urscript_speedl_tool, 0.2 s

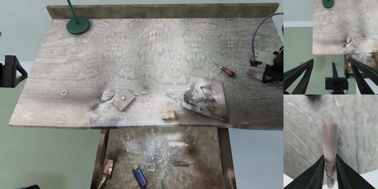R 452 645 437, -6 100 4, 50 -1 86, 24. L -351 367 280, 2 87 49, 100 0 -5, 90. Camera 672, -4 86 50, 100 5 0

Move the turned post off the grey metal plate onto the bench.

speedl(in_tool([-0.006, 0.000, 0.021, 0.00, 0.00, 0.00]), a=5) # right
rq_move(202) # right
speedl(in_tool([0.000, 0.000, 0.000, 0.00, 0.00, 0.00]), a=5) # left
rq_move(0) # left
